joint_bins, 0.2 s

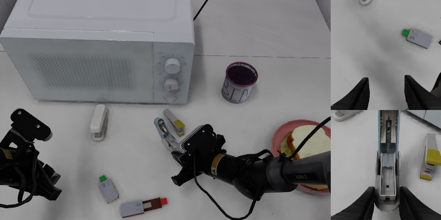R joints 34 109 -37 -17 -30 7, 324 -45 50, 53 57 -63, 71 -71 -4, 27. L joints -12 67 -38 -10 48 30, 222 235 156, 29 -19 -94, -55 -83 0, 39. Camera 5 6 708, 56 -1 -83, 1 -100 2

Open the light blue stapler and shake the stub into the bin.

129 138 128 134 120 119 34 128 128 128 128 128 128 102
